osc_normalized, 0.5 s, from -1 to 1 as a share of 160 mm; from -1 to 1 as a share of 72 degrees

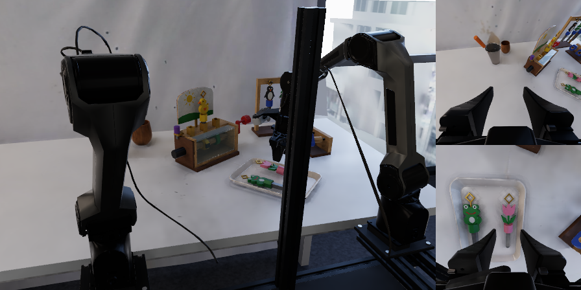R 349 -170 74, 13 5 -99, 71 -70 6, 47. L 298 285 238, 75 -16 -65, -20 -98 1, 60. Camera -578 232 528, 90 -20 -40, -22 -98 0

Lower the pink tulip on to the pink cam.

[-0.013, -0.019, -0.003, -0.010, 0.026, 0.000, 0.03, 0.000, 0.000, 0.000, 0.000, 0.000, 0.000, -0.21]
